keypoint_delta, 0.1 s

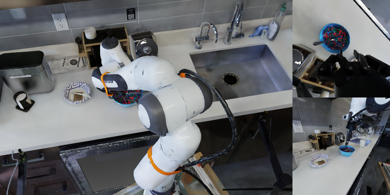R -165 1039 850, -6 98 16, -70 7 -71, 49. Camera 1197, 0 80 60, 100 0 0

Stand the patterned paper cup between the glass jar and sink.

R543495473497494517488498515
